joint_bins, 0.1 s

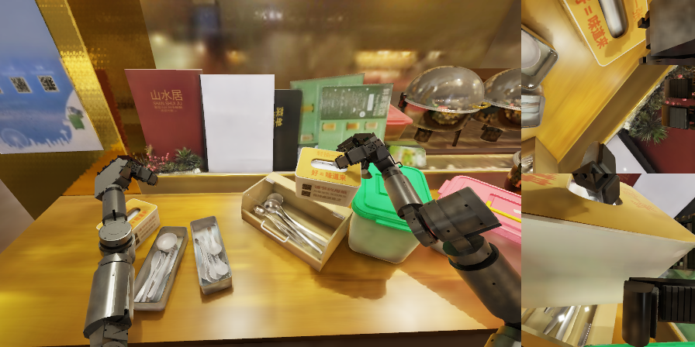R joints -66 84 -132 117 132 65 94, 608 -229 358, 33 80 -50, -83 50 26, 47, tips -58 -62 139, -70 -117 137, -44 -130 133, -6 -90 62. L joints -105 -113 -117 87 -51 6 -134, 662 389 245, 47 -56 -68, 62 76 -19, 69, tips -58 72 136, -70 148 128, -49 176 130, -11 105 32. Torso joints 28. Base. Camera 53 -1 707, 81 0 -58, 1 -100 0

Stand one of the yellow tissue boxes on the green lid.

126 113 138 133 140 123 130 20 128 128 128 128 128 128 128 128 128 128 128 127 128 127 121 123 130 141 128 142 128 128 128 128 128 128 128 128 128 128 128 128 128 128 128 128
